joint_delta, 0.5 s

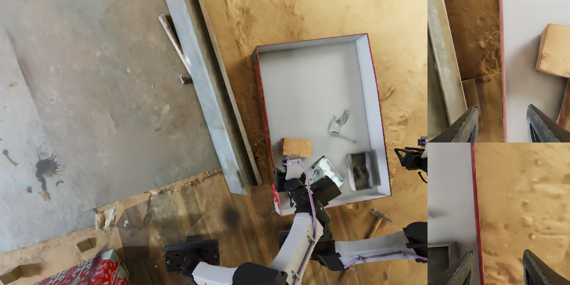R joints -59 144 119 -50 -21 -57, 328 -662 134, 43 -2 -90, 0 -100 2, 40. L joints -58 131 98 -46 -23 -58, 306 -138 146, 43 5 -90, 4 -100 -4, 39. Camera 475 166 904, -6 -7 -100, -9 -99 8

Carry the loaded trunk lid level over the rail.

R509493507450479491501 L500499511488500490501
